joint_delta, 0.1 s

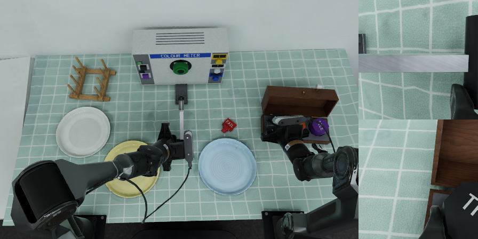R joints -11 100 -14 -19 -48 1, 325 -307 44, 82 8 -57, 8 -100 -1, 50. L joints -54 100 -44 63 18 -21, 262 32 40, 49 -23 -84, -87 -1 -50, 18. Camera 3 -5 858, 38 2 -92, 0 -100 -2

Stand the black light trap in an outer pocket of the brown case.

R499502502500499499512 L501507504502485496482
